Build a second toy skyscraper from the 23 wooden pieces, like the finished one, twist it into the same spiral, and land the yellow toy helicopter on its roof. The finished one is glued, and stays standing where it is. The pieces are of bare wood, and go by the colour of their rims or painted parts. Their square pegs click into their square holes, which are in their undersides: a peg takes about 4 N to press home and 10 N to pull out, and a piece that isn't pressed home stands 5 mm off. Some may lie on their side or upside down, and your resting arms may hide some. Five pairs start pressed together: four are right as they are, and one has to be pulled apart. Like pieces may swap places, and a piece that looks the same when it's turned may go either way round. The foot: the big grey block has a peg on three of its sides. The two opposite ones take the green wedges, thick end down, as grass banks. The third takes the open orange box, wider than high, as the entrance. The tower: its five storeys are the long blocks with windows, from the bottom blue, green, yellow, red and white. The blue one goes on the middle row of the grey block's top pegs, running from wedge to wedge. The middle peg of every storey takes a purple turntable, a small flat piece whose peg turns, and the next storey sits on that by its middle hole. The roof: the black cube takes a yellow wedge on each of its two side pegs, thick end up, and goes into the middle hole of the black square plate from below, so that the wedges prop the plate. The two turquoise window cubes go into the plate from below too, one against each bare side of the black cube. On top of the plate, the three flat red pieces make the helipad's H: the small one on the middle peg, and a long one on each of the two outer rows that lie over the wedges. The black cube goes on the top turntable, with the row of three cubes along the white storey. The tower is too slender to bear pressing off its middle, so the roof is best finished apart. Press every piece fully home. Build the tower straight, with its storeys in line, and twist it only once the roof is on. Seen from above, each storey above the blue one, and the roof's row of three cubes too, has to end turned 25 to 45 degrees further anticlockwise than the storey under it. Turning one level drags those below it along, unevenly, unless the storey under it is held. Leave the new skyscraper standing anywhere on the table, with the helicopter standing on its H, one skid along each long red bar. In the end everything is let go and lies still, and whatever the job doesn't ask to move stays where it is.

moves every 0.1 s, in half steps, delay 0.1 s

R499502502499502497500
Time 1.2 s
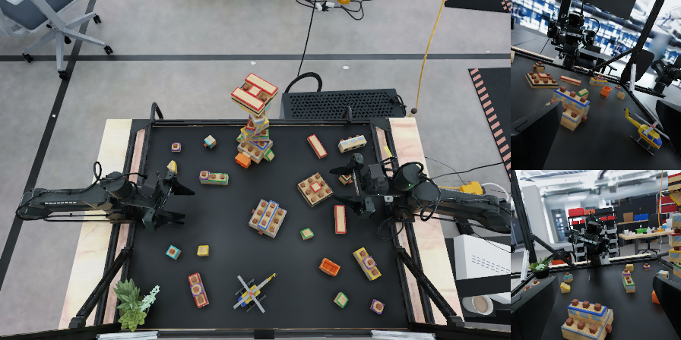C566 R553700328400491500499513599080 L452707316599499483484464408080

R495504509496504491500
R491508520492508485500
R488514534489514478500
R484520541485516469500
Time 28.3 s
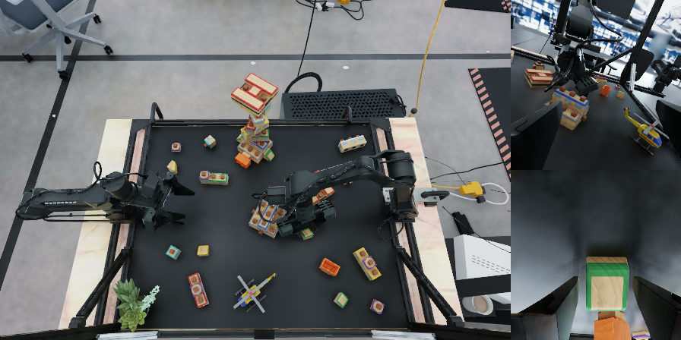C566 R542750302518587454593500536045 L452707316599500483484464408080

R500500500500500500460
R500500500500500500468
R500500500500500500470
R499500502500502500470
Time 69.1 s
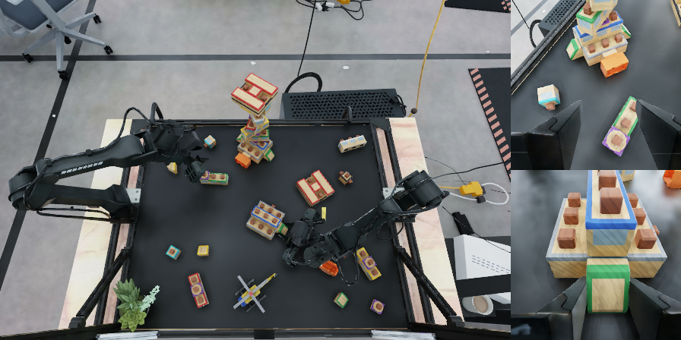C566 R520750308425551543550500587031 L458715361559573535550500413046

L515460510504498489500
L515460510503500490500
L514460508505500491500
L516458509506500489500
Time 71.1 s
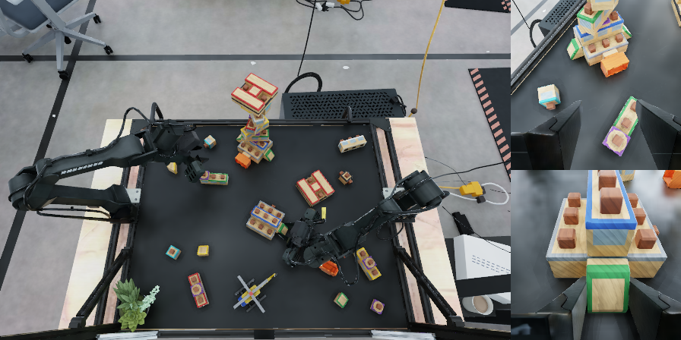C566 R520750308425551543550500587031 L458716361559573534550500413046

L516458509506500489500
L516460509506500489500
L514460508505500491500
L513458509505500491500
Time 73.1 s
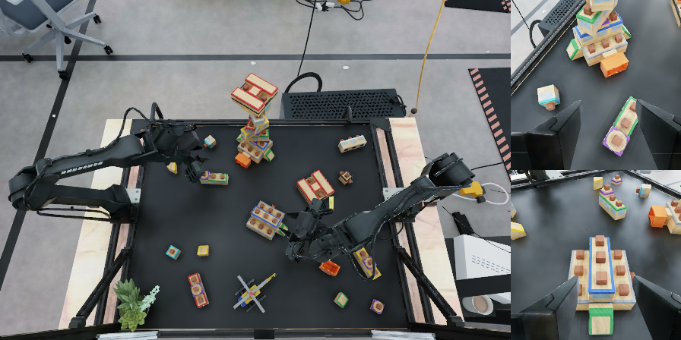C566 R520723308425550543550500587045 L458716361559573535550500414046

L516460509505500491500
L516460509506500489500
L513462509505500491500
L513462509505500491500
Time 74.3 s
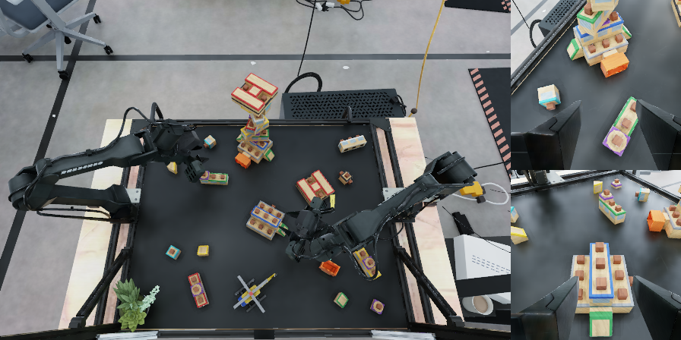C566 R520723308425550543550500587045 L458716361559573534550500414046

L516460509505500491500
L513460509505500491500
R500500500 L515460510506500489500
R503504495495500497500 L516460509506500489500
R506506494488502498500 L514462508505500491500
R505508491481504501500 L514460508505500491500
R506510485476504503500 L513460509505498491500
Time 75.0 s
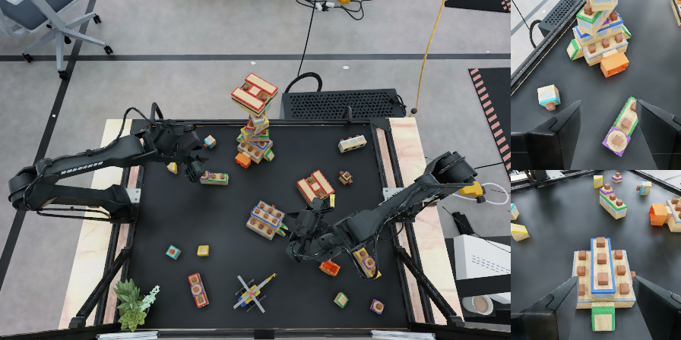C566 R520724307426554540551506586045 L458716361559573534550500413046

R507516483472506501500 L516460509505498491500
R511518479466508500500 L515460506505500491500
R513518475462510500500 L514460508505500491500
R516518475458512498500 L515460510506500489500
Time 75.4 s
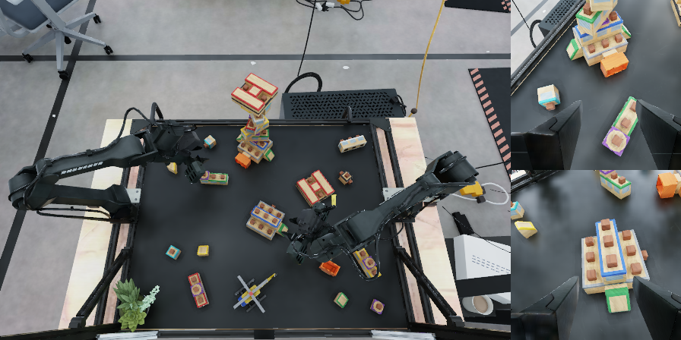C566 R523728303428562531556525579045 L458716361559573535550500414046

R520518472456514497500 L516460509506500489500
R523518471453518495500 L514460508505500491500
R523516470449520493500 L513458509505500491500
R529518468448524490500 L513458509503500490500
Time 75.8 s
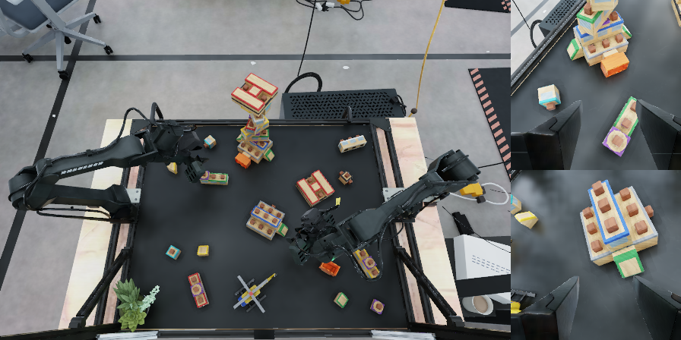C566 R527731297434573518566545560045 L458716361559573535550500414046

R532518467449526488500 L514460508506500489500
R534518466450528484500 L514462508505500491500
R538514468451530482500 L516462509505500491500
R540512469454532480500 L516458509506500489500
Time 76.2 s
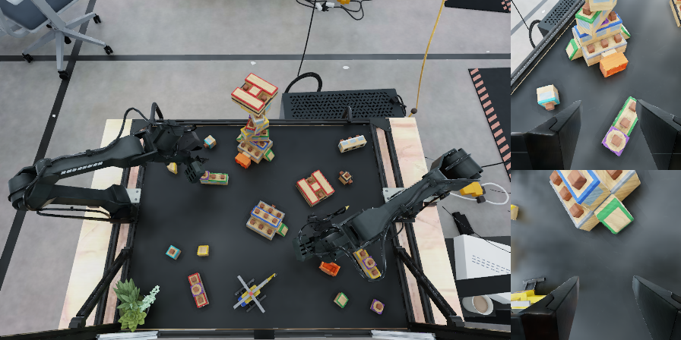C566 R534735291445583503581552528045 L458716361559573534550500414046

R540510472455534478500 L514462508505500491500
R540508472458534477500 L514462508505500491500
R542506473461534476500 L513460509505500491500
R541504475464534474500 L513460509505500491500
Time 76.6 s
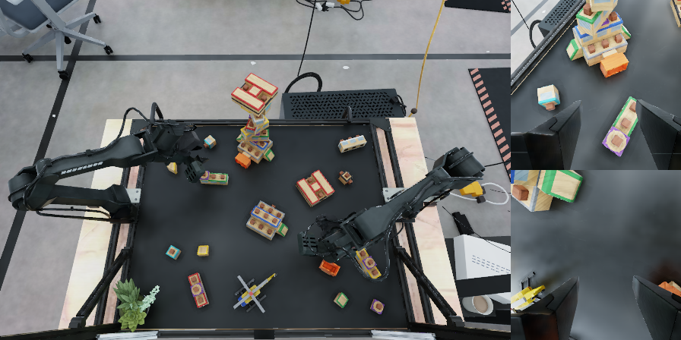C566 R543737285458590490591541493045 L458716361560573535550500413046

R540502476467532473500 L516460509505500491500
R538500477469532474500 L516460509505500491500
R537500479474530477500 L516460509506500489500
R533498481478528477500 L514462508505500491500
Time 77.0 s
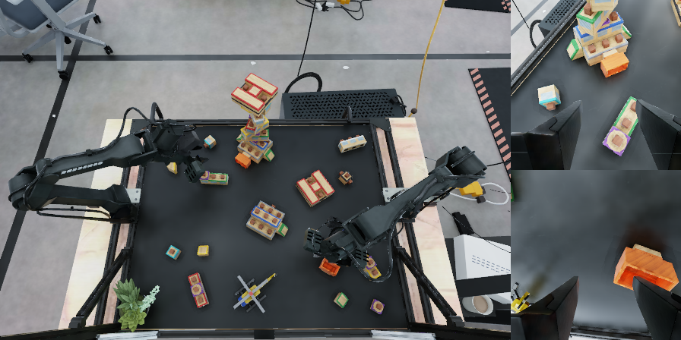C566 R550737281472593479592520466045 L458716361559573535550500414046

R530498487482524479500 L513462509505498491500
R526496489483520481500 L516458509506500489500
R519496490487516486500 L516458509504500489500
R515498492492512489500 L516460509505500491500
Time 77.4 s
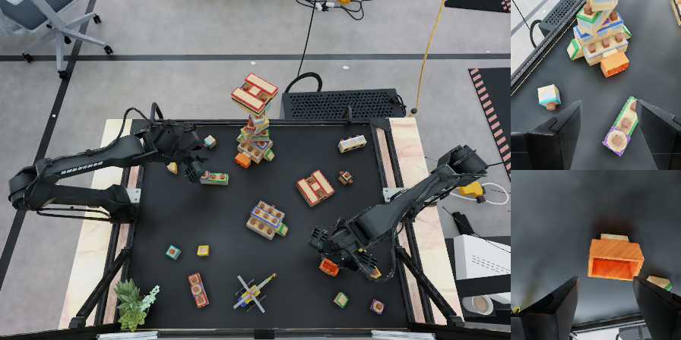C566 R556737278480594472587503451045 L458716361560572535550500414046

R506498497497508494500 L514460508505500491500
R501496498 L514462508505500491500
L513462509505500491500
L514460508505500491500
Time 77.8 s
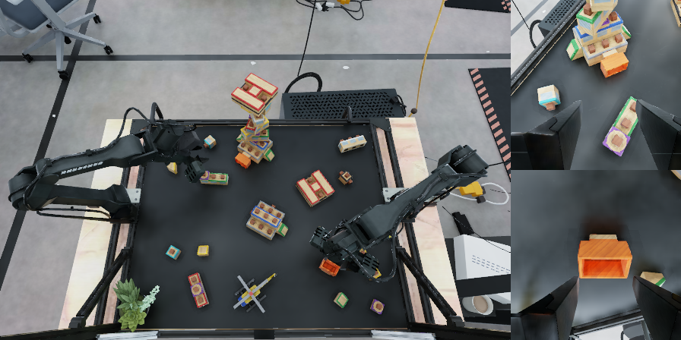C566 R557736278482594471585500448045 L458716361559573535550500413046

L516460509506500489500
L516458509506500489500
L513460509505500491500
L514460508503500490500
L514460508503498490500
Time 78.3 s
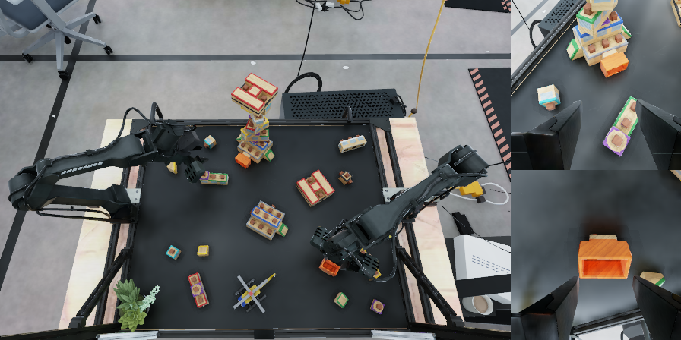C566 R557736278482594471585500448045 L458716361559573535550500413046

L514460508505500491500
L516460509506500489500
L515460510505500491500
L513462509505500491500
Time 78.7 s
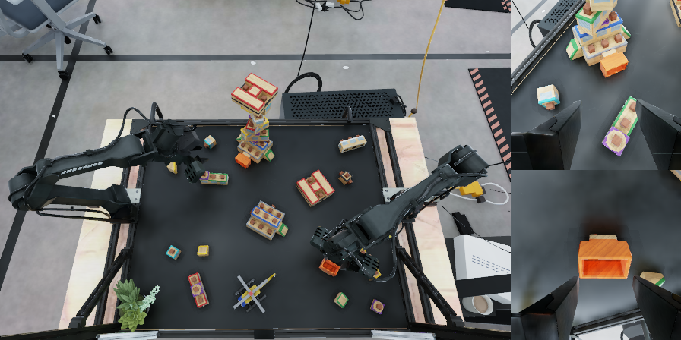C566 R557736278482594471585500448045 L458716361560572534550500414046

L514460508505500491500
L514460508505500491500
L514460508506500489500
L514462508506500489500
L514460508505500491500
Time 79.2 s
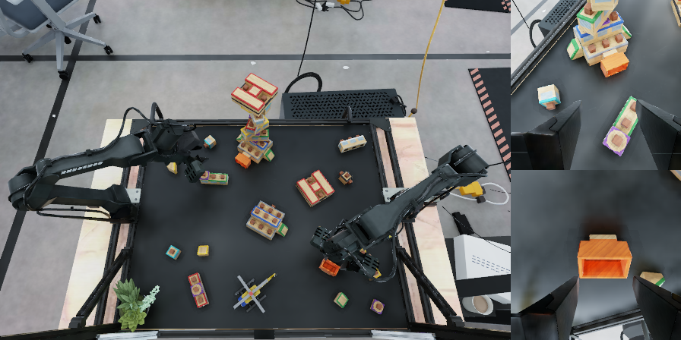C566 R557736278482594471585500448045 L458716361560572534550500414046

L514460508505500491500
L500500500500500500500
hold
L507482504
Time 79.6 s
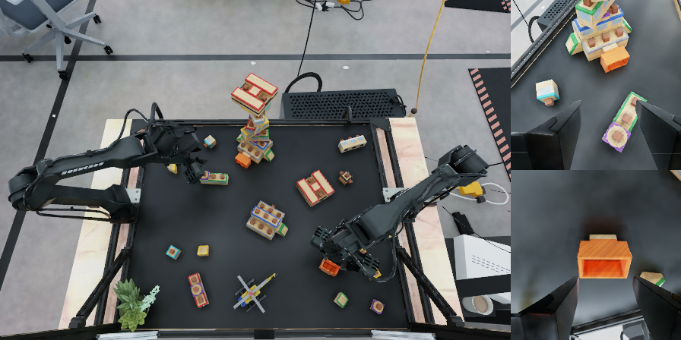C566 R557736278482594471585500448045 L456721360556576533550500414046

L515460510505500491500
L517460511505500491500
L516460509505500491500
L518462510505500491500
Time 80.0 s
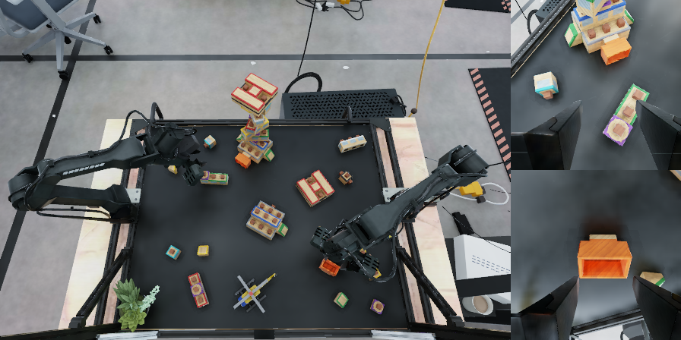C566 R557736278482594471585500448045 L456721360556576533550500414046

L519460508506500489500
L519452511507500488500
L525438513508500486500
L525432516509500484500
L525430513507500483500
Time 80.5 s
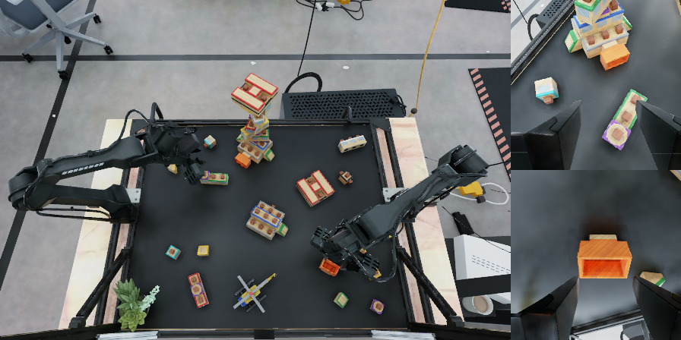C566 R557736278482594471585500448045 L457717361559574534550500413046

L527432513507500483500
L526428514510500482500
L525430513509500484500
L523434512508500486500
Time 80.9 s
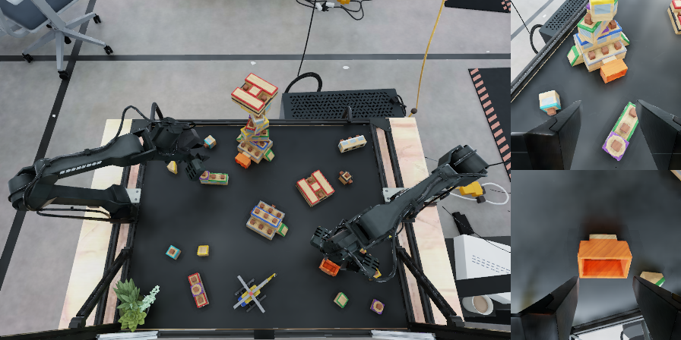C566 R557736278482594471585500448045 L459712362562570535550499413046

L518446510505500487500
L514456508506500489500
L511460508505500491500
L515460506505500491500
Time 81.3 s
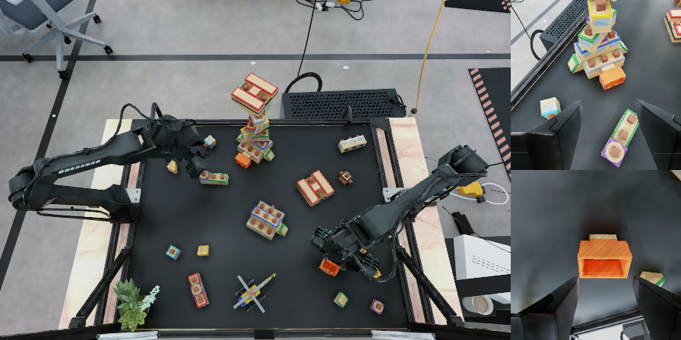C566 R557736278482594471585500448045 L460710362563569536550499413046

L514460508505500491500
L514458508506500489500
L511458508506498489500
L511460508505500491500
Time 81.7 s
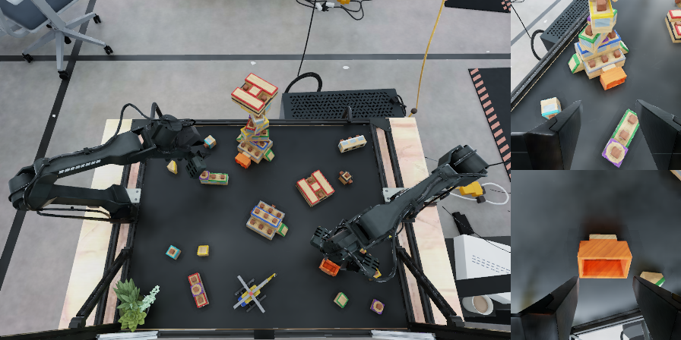C566 R557736278482594471585500448045 L460710362563569536550499413046

L512460507505500491500
L511460508505500491500
L514458508505500491500
L514458508505500491500
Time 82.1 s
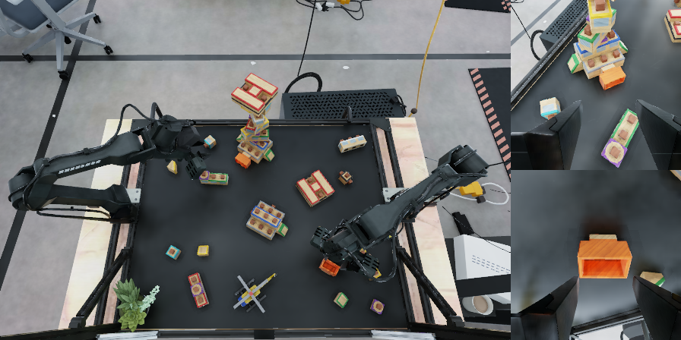C566 R557736278482594471585500448045 L460710362563569536550499414046

L512460507505500491500
L512462507505500491500
L511460508505498491500
L512462507505500491500
L512460507505500491500
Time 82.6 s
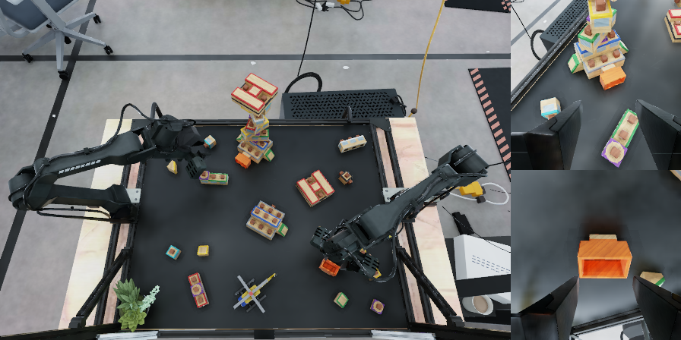C566 R557736278482594471585500448045 L460710362563569536550499413046

L511458508505500491500
L500500500500500500500
L500500500
L507478504
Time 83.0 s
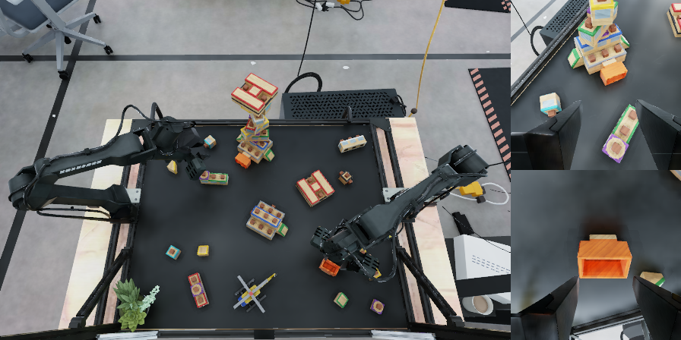C566 R557736278482594471585500448045 L458715361560573534550500413046

L514458508505500491500
L514460508505500491500
L514460508506500489500
L514462508506500489500
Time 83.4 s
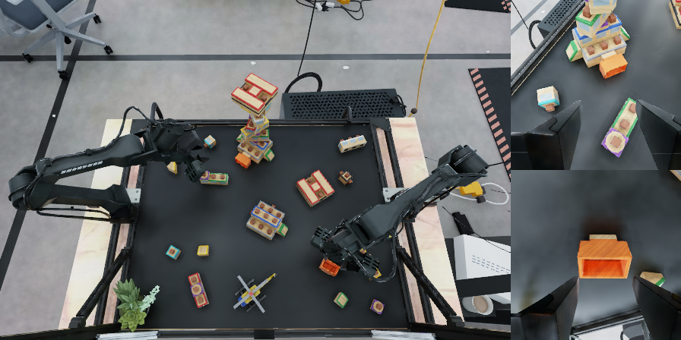C566 R557736278482594471585500448045 L458715361560572534550500413046

L514460508505500491500
L514458508505500491500
L514460508505500491500
L514462508505500491500
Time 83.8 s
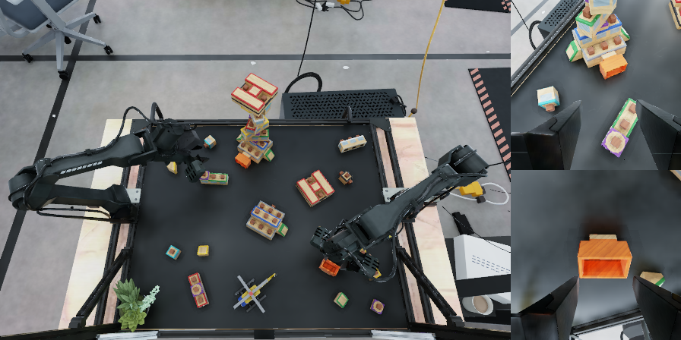C566 R557736278482594471585500448045 L458715361560572534550500413046

L516460509504500489500
L516460509503500490500
L514460508505500491500
L515458506506500489500
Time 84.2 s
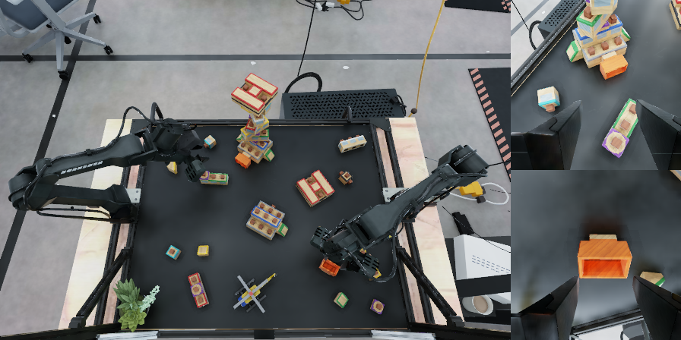C566 R557736278482594471585500448045 L458715361560572534550499413046

L513462509505498491500
L514462508505500491500
L515458510505500491500
L513460509505500491500
L516460509506500489500
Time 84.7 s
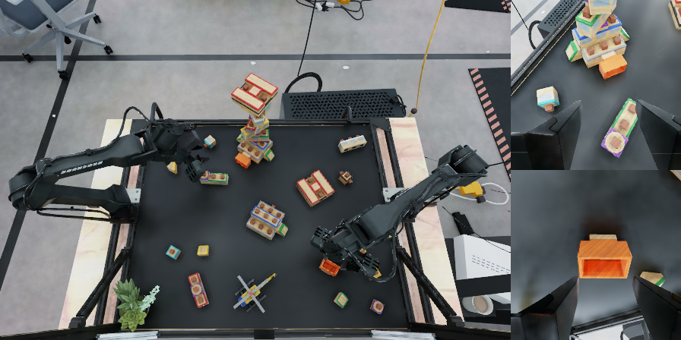C566 R557736278482594471585500448045 L458715361560572534550499414046

L514462508505500491500
L514458508505500491500
L514460508505500491500
L514460508505500491500
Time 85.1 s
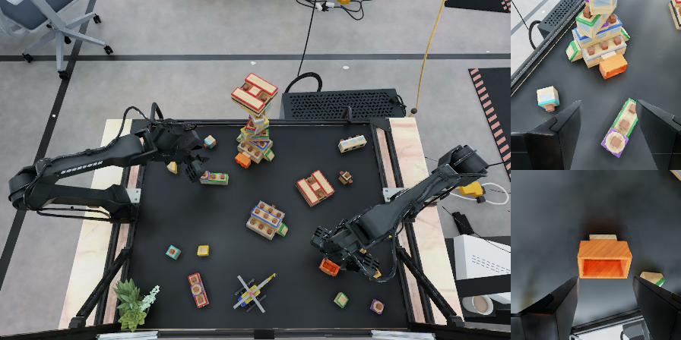C566 R557736278482594471585500448045 L458715361560572534550499413046

L514462508505500491500
L513458505507500488500
L510454494509504480500
L506452476513510473500
L502452462517512464500
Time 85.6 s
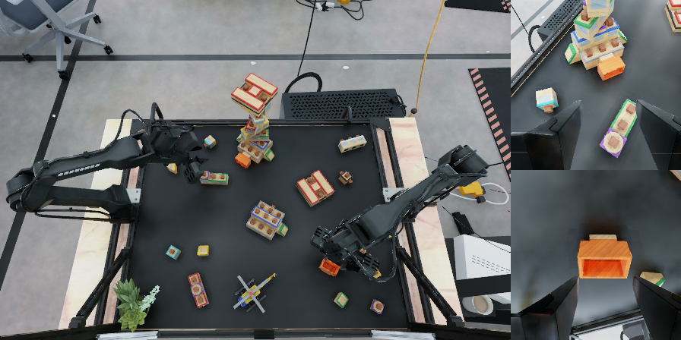C566 R557736278482594471585500448045 L458714358565567535548499412046

L498448453519516456500
L495450447521518452500
L491454445521520450500
L491458445520520447500
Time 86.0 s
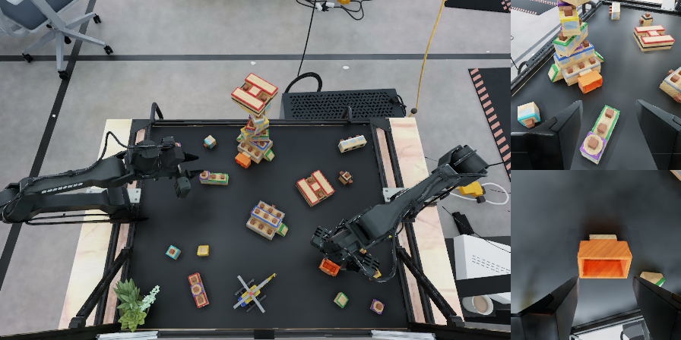C566 R557736278482594471585500448045 L455713346586540531534498406046

L489462449517518448500
L490460456513516450500
L492462464511514456500
L494460474508512464500
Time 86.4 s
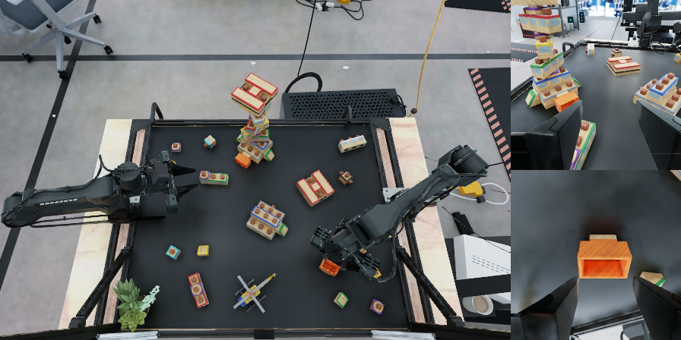C566 R557736278482594471585500448045 L454714338596516524524498403046

L496458482505508473500
L498456492504502484500
L498472499502500492500
L499478502
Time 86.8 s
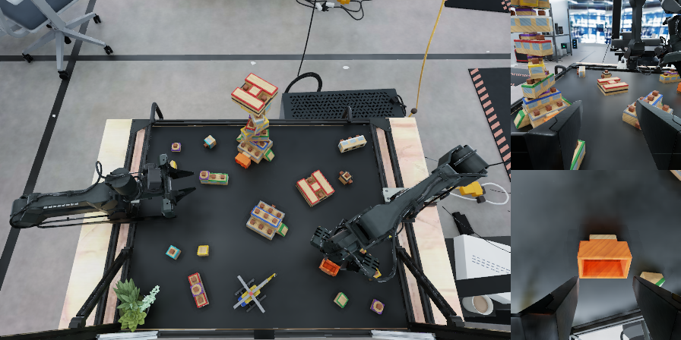C566 R557736278482594471585500448045 L453711336598505521521498402046

L499478502
L501480498
L500482500
L500482500
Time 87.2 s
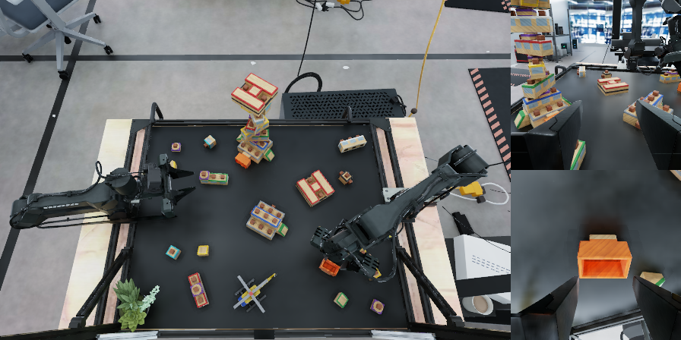C566 R557736278482594471585500448045 L453710336598505520520498402046

L499482502
L500480500
L499480502
L499482502
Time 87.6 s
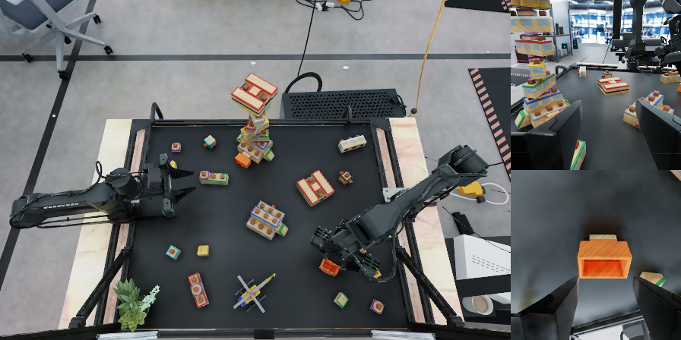C566 R557736278482594471585500448045 L453710336598505520520498402046

L500480500
L500482500
L500478500
L499480502
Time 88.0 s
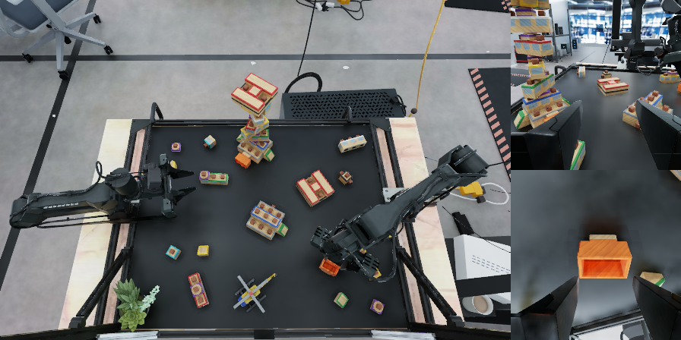C566 R557736278482594471585500448045 L453710336598505520520498402046

L499480502
L499480502
L498480499
L500482500
L500480500
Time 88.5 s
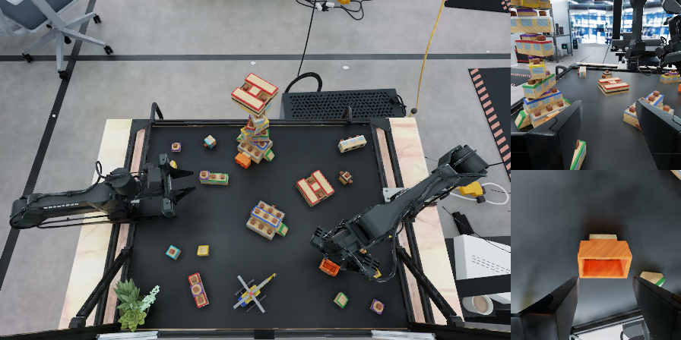C566 R557736278482594471585500448045 L453710336598505520520498402046

L500480500
L499478502
L500480500
L500480500
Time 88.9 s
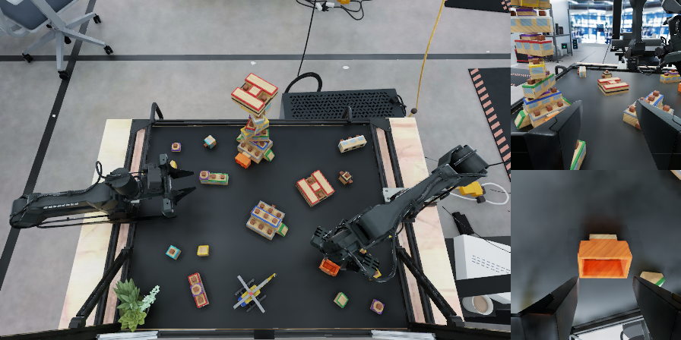C566 R557736278482594471585500448045 L453710336598505520521498402046

L498480499
L498482499
L499480502
L500480500
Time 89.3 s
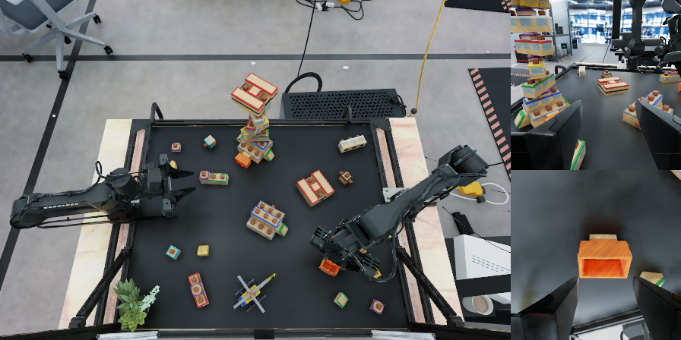C566 R557736278482594471585500448045 L453710336598505520520498402046

L500480500
L499480502
L500480500
L500480500
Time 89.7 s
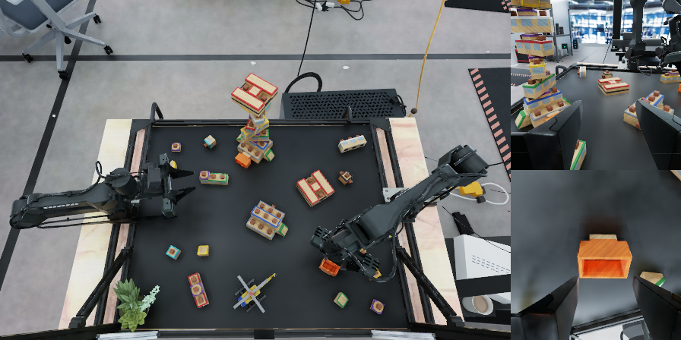C566 R557736278482594471585500448045 L453710336598505521521498402046

L500482500
L499478502
L500480500
L500482500
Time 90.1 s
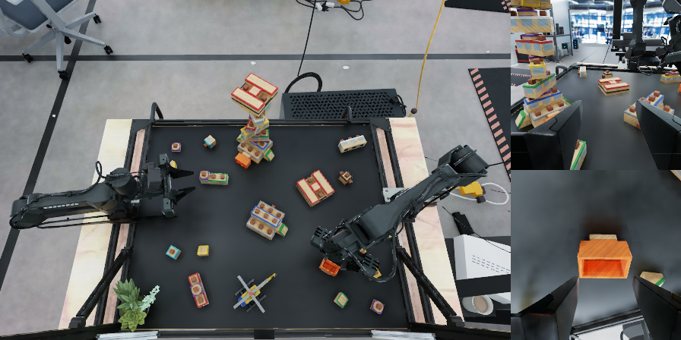C566 R557736278482594471585500448045 L453710336598505521521498402046

L498480499
L499480502
L500480500
L500482500
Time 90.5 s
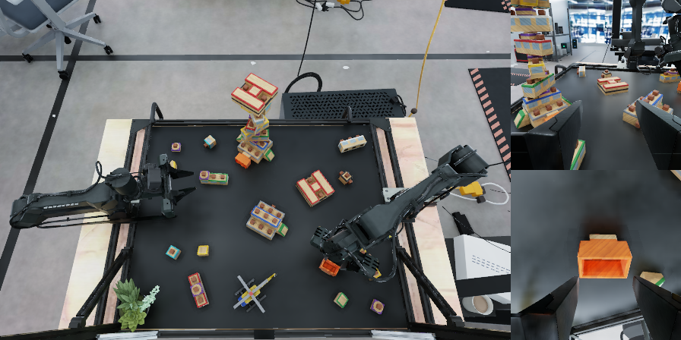C566 R557736278482594471585500448045 L453710336598505520520498402046

L500480500
L499482502
L499482502
L500480500
L498480499
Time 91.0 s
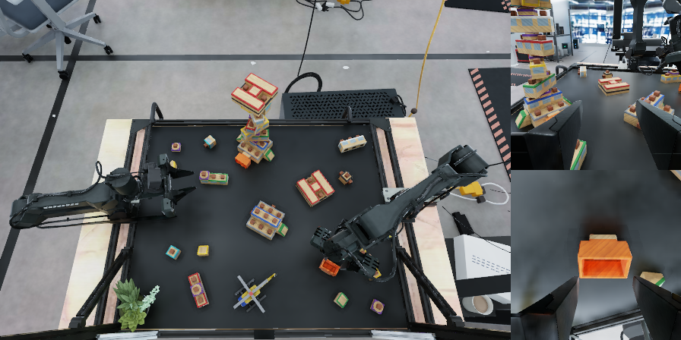C566 R557736278482594471585500448045 L453710336598505521521498402046

L498482499
L500482500
L499480502
L499478502
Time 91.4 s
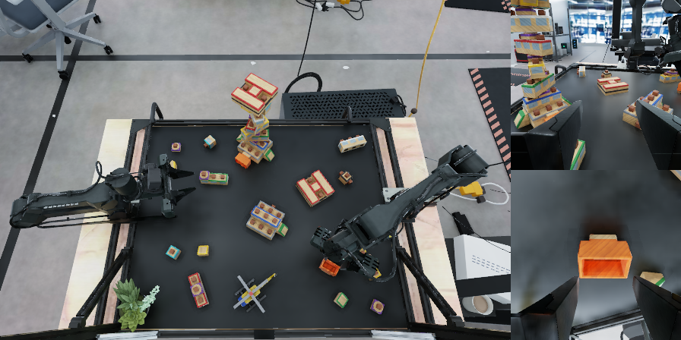C566 R557736278482594471585500448045 L453710336598505521521498402046

L500480500
L500480500
L500480500
L500480500
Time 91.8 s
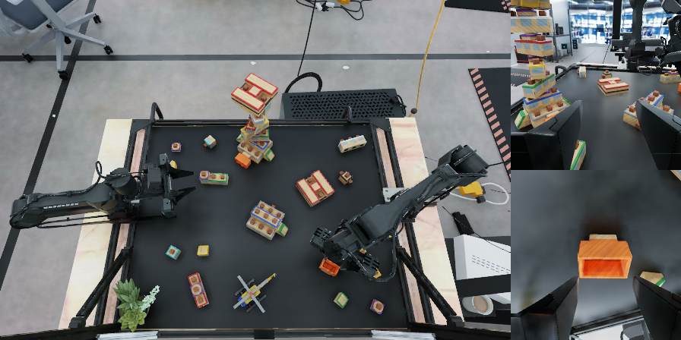C566 R557736278482594471585500448045 L453710336598505520521498402046

L500480500
L499482502
L499482502
L500482500
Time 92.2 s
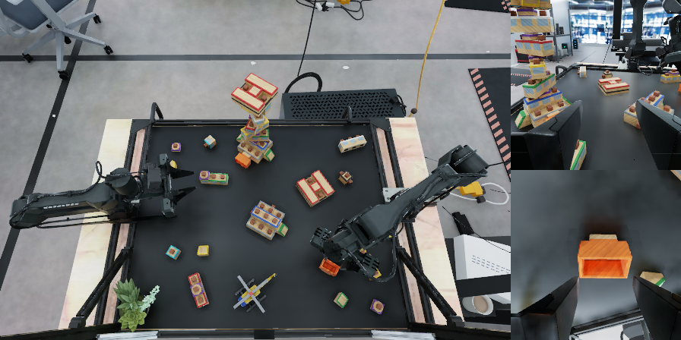C566 R557736278482594471585500448045 L453710336598505521521498402046

L500482500
L498480499
L499480502
L500480500
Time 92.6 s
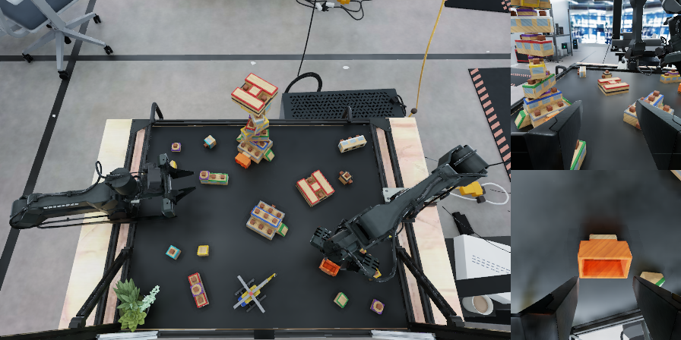C566 R557736278482594471585500448045 L453710336598505520520498402046

L500482500
L500482500
L500480500
L500482500
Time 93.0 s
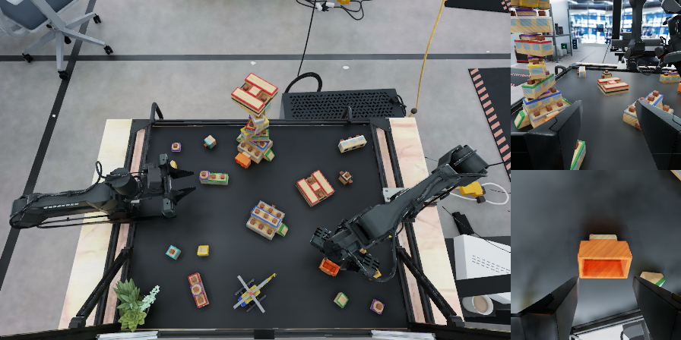C566 R557736278482594471585500448045 L453710336598505520520498402046

L499480502
L499480502
L498478499
L498480499
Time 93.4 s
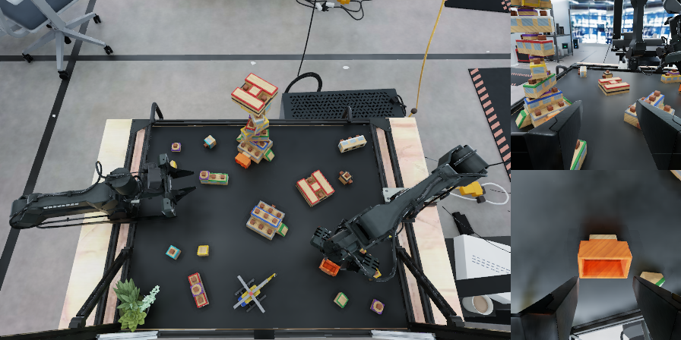C566 R557736278482594471585500448045 L453710336598505520520498402046

L500478500
L499478502
L500480500
L500480500
